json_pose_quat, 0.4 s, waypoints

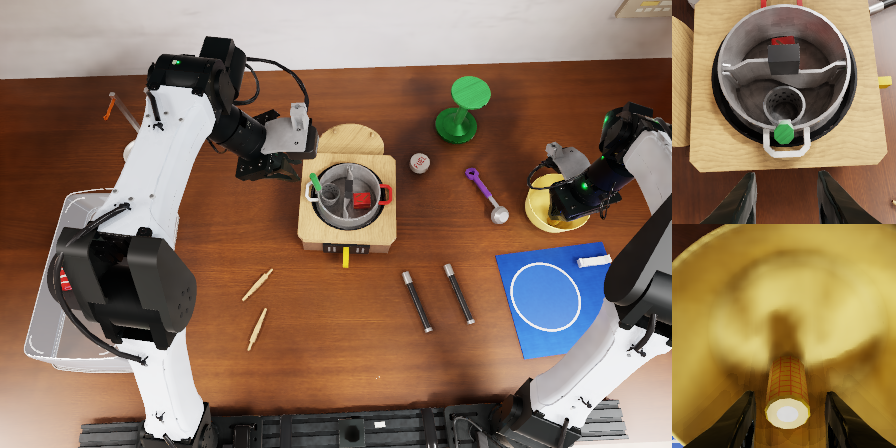R 367 -420 44, 0 0 -100, 27 -96 0, 36. L 409 83 179, -5 -57 -82, -99 11 -2, 30. Camera 67 26 796, 36 -1 -93, -4 -100 0
{"right": {"position": [0.367, -0.420, 0.044], "rotation": [0.001, -0.991, -0.137, 0.001], "gripper": 0.036}, "left": {"position": [0.409, 0.083, 0.179], "rotation": [0.219, 0.634, -0.712, 0.207], "gripper": 0.030}}

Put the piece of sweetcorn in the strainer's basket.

{"right": {"rotation": [0.001, -0.990, -0.139, 0.001], "gripper": 0.026}}
